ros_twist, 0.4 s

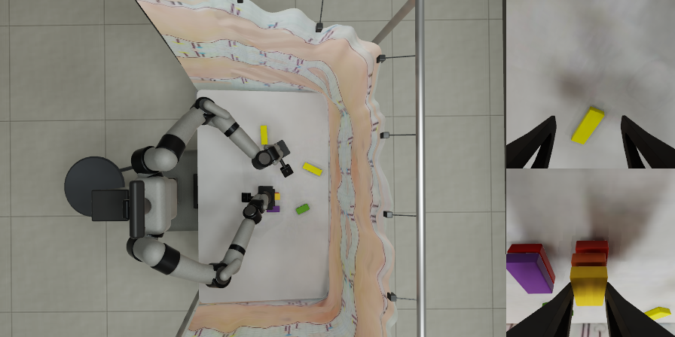R 439 3 41, 35 0 -94, 0 100 0, 28. L 449 195 107, 0 0 -100, -86 -50 0, 59. Camera 373 119 1991, -1 1 -100, 100 0 -1

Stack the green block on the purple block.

right_twist: {linear: {x: 0.002, y: -0.002, z: 0.005}, angular: {x: 0.00, y: 0.00, z: 0.02}}
right_gripper: {position: 0.044}
left_twist: {linear: {x: 0.000, y: 0.000, z: 0.000}, angular: {x: 0.00, y: 0.00, z: 0.00}}
left_gripper: {position: 0.059}
